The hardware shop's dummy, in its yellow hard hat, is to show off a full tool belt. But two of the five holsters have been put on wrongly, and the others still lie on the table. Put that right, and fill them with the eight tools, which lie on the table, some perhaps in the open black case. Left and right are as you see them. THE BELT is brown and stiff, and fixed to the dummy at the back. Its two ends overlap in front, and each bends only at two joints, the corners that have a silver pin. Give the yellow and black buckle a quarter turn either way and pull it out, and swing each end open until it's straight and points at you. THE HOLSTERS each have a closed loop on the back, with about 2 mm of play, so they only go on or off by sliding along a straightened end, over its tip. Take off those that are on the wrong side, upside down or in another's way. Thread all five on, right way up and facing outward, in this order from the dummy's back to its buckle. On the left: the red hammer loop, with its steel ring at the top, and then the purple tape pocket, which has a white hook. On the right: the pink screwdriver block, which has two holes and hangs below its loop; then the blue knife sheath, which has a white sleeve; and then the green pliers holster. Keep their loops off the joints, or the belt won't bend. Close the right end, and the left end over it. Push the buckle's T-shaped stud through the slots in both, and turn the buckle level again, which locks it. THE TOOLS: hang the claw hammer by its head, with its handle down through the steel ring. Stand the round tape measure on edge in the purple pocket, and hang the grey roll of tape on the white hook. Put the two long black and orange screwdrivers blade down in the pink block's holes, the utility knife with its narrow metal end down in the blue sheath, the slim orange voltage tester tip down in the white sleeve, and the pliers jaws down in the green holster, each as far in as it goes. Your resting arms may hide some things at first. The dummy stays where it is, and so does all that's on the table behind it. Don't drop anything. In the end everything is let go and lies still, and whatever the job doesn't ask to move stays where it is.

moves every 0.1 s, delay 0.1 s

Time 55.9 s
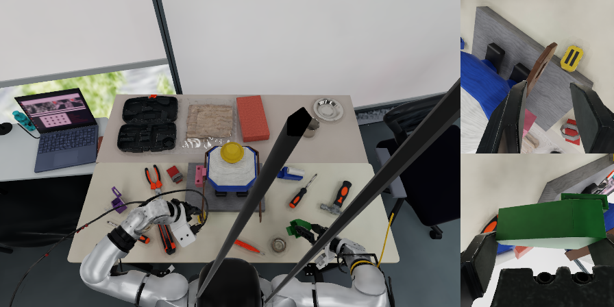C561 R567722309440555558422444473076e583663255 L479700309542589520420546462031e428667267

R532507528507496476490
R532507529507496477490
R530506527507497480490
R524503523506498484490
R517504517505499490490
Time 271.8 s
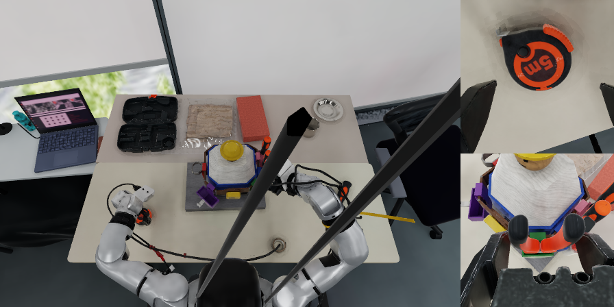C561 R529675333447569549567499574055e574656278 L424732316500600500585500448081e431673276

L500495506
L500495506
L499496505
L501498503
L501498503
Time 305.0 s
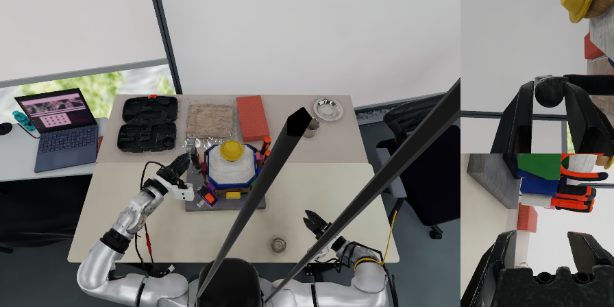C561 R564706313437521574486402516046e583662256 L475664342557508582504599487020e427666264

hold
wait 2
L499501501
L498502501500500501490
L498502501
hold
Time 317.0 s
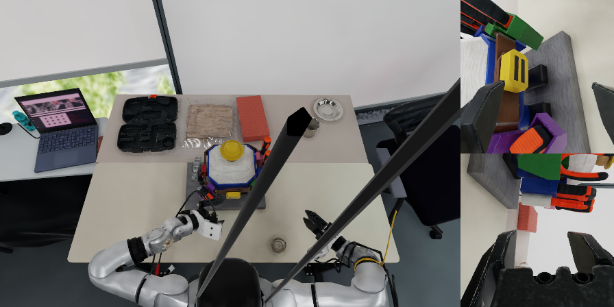C561 R564706313437521574486402516046e583662256 L502704314576551541494569427068e429677269

L529527482476505500500
L519522488483503501500
L518523489484502501500
L523523488483503501500
L525521488484503500500
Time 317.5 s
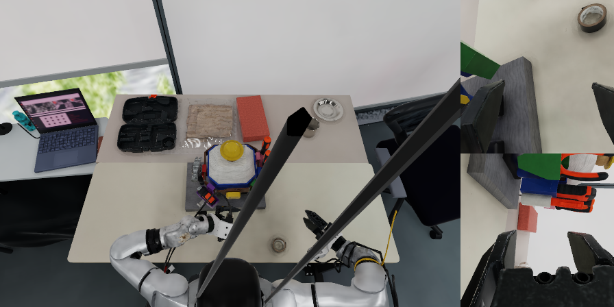C561 R564706313437521574486402516046e583662256 L515713307579557520489546412068e436686280

L523524490484503501500e522521512
L525526489484504500500e524523510
L525525489485504499500
L524526492486504499500
L525525490486505498500
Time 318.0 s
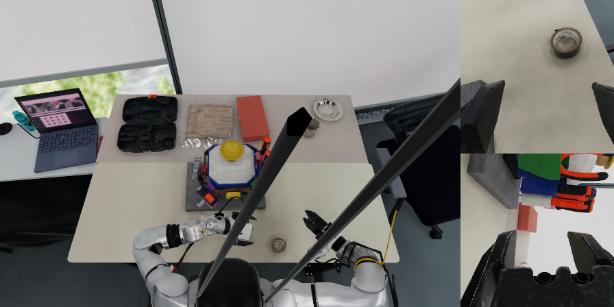C561 R564706313437521574486402516046e583662256 L527723302581558501484524404068e446695286

L525523490487505498500
L515516494492503499500
L512513494494504499500
L512512493494504499500
L514511492494504498500
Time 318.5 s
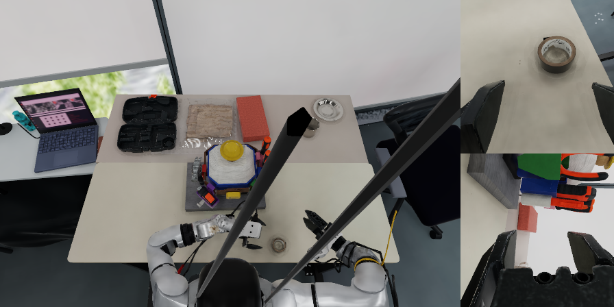C561 R564706313437521574486402516046e583662256 L535731300583555488480509403068e454700287

L511509493495504498500
L509507494496503499500
L508506494496503499500
L508505494496503499500
L508505494496503498500
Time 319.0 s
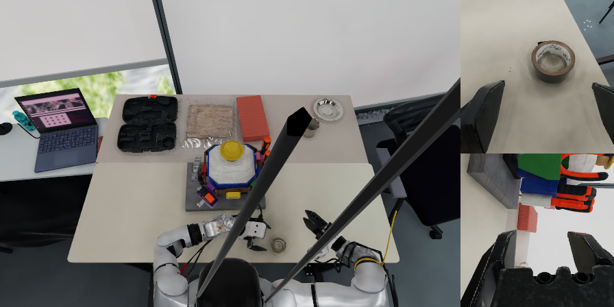C561 R564706313437521574486402516046e583662256 L539734298583552482477503403068e459703287

L508505493497503498500
L506503494498503499500
L504501495
L502500495
L503498495
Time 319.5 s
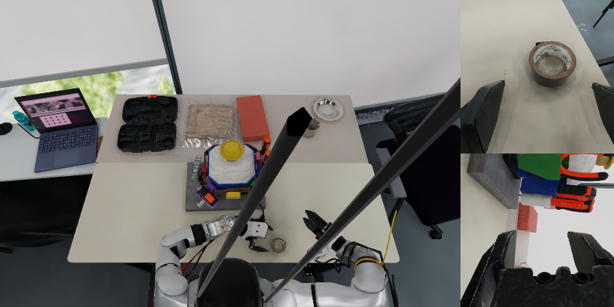C561 R564706313437521574486402516046e583662256 L541737298583551479475499403068e462704287

L503498495
L503498495
L502498496
L502498497
L501499498
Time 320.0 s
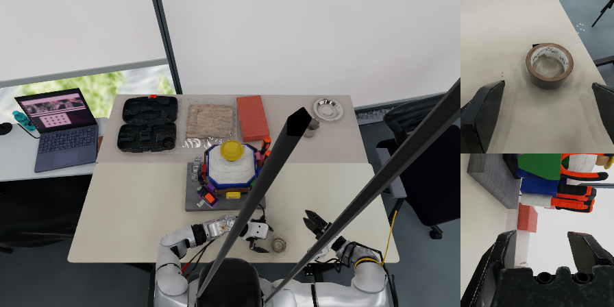C561 R564706313437521574486402516046e583662256 L541736297583551478474500403068e462704287

L501499500
hold
hold
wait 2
L511508496
L520513493
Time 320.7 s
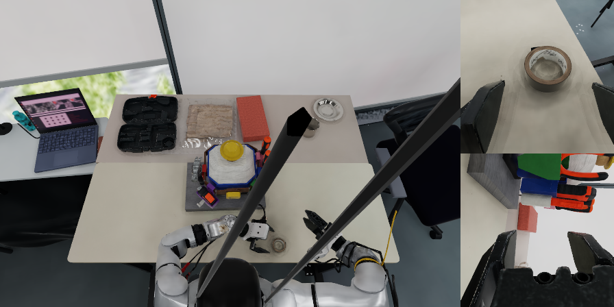C561 R564706313437521574486402516046e583662256 L542736296583550477473500404068e463704287

L522516493
L515517497
L512515498
L507510499
L503506500
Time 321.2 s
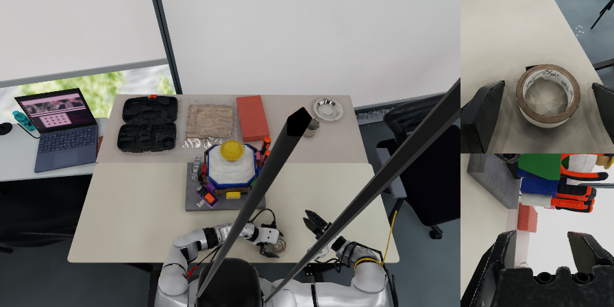C561 R564706313437521574486402516046e583662256 L550741293583550476473500404068e470706286

L500504500
L500502499
L500502499
L500502498499500500460
L500501498499500500460
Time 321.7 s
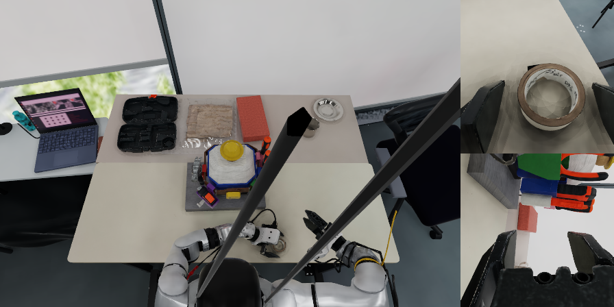C561 R564706313437521574486402516046e583662256 L551742294583551477473500404061e471706286

L500501499499500500460
L500500499500500500460
L500500499500500500460
L500500499500500500460
L499488500
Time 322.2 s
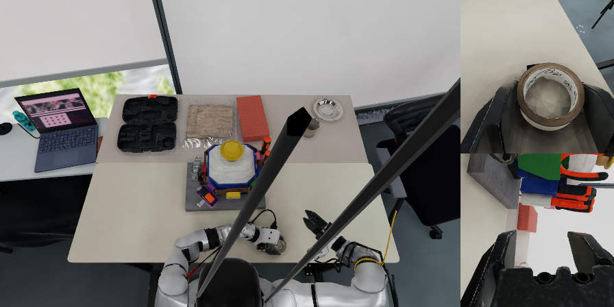C561 R564706313437521574486402516046e583662256 L551742293583550477473500404046e471706286

L499476500
L500478500
L502486499
L501495501
L501496502
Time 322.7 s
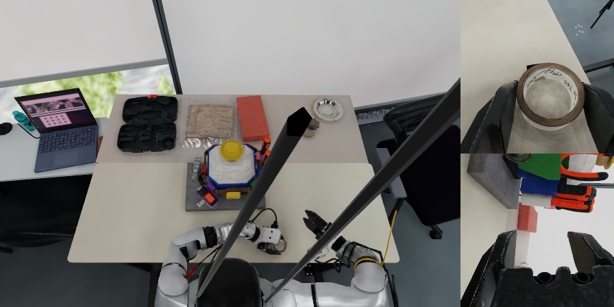C561 R564706313437521574486402516046e583662256 L550737293583551476473500404046e470705287

L501497502
L501497502
L501497502
L501498501
hold
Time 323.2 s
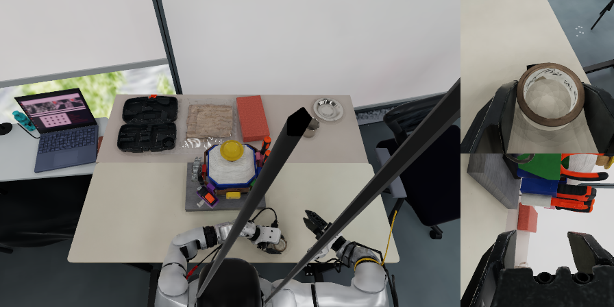C561 R564706313437521574486402516046e583662256 L551736293583551477473500404046e469704287

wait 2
L485497501506504500490
L470494502512508500490
L474494500512509500490
L476493496513511499490
L470493498515511499490
